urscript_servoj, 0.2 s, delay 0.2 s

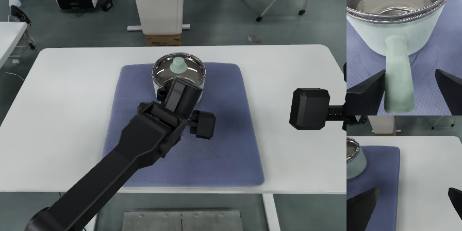R joints 0 80 108 -67 -1 0, 348 -248 285, 77 2 -63, 2 -100 -1, 86. L joints -34 102 92 -38 -17 -17, 429 21 112, 70 -12 -71, -18 -98 -1, 60. Camera 88 17 612, 56 3 -83, 2 -100 -3
servoj([-0.0031, 1.4002, 1.8878, -1.1755, -0.0221, -0.0086]) # right
rq_move(0) # right
servoj([-0.5881, 1.7827, 1.6064, -0.6550, -0.2908, -0.2930]) # left
rq_move(76) # left

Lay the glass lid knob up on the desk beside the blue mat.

servoj([-0.6468, 1.8339, 1.7756, -0.7735, -0.3152, -0.3206]) # left
